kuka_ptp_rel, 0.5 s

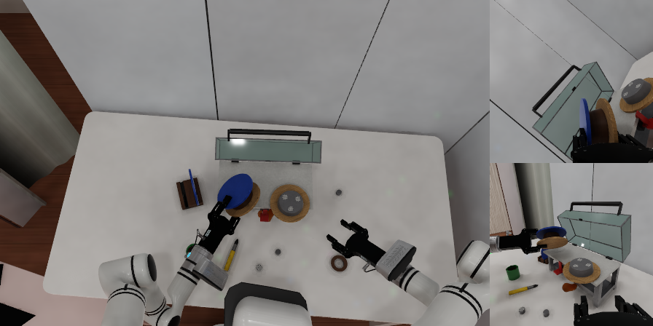R joints 46 69 -48 85 -87 -81 -7, 320 -226 151, 64 64 -43, 71 -71 0, 50. L joints -51 -116 43 -68 44 103 67, 384 57 174, 87 -50 -1, -33 -56 -76, 43. Camera 35 32 1284, 39 -1 -92, 0 -100 1

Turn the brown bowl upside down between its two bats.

R: GRIP(50.8)
L: PTP_REL {A1 1.82, A2 -6.54, A3 7.80, A4 10.76, A5 -8.35, A6 -1.01, A7 29.23}
L: GRIP(41.2)
